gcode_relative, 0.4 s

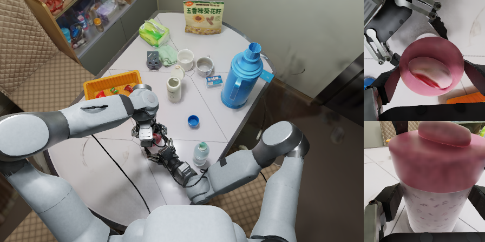R 409 144 73, 71 64 -29, 67 -74 0, 79. L 405 141 120, 1 0 -100, -9 100 0, 83. Camera 76 17 1147, 37 0 -93, 3 -100 1

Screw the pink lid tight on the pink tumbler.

T1 G91 G1 X0.0 Y0.0 Z0.0 A0.0 B0.1 C0.2 S76.1
T2 G91 G1 X0.1 Y0.3 Z-0.1 A-0.1 B0.2 C-14.6 S73.0
